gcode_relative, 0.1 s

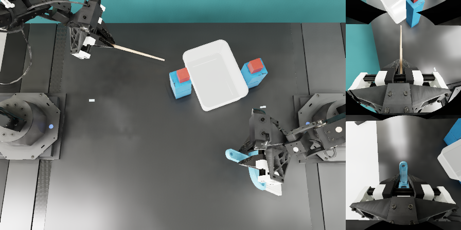R -102 -160 131, -14 60 -78, 96 -10 -25, 24. L 230 199 99, -9 -63 -77, -96 25 -10, 6. Camera -161 0 815, 24 2 -97, 1 -100 -2

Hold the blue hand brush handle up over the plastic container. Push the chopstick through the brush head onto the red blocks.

T1 G91 G1 X8.4 Y5.6 Z15.0 A6.2 B-0.3 C0.8 S0.0
T2 G91 G1 X-6.4 Y-8.6 Z8.9 A-0.3 B-0.4 C2.7 S0.0
